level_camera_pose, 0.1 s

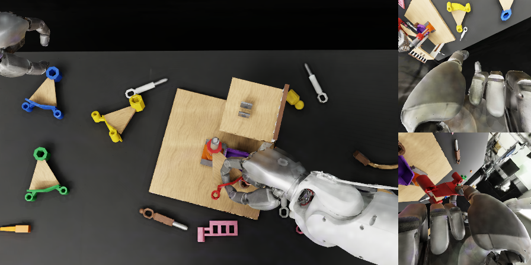R 51 879 75, -68 71 -18, 16 -10 -98, 2, tips -42 -89 189, -40 -96 189, -26 -77 96, -8 -80 90, 10 -86 79. L -291 779 311, 26 96 3, -10 0 100, 30, tips -48 76 194, -46 114 194, -25 79 99, -6 81 93, 14 87 84. Camera 1030, 0 98 20, 100 0 0
R513720269432571482516490402002t500500500i500500500m500500500r500500500l500500500 L427695328526596503490500600030t500500500i500500500m500500500r500500500l500500500

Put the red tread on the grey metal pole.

R512722269432571481516490402000 L427695328526596503490500600032
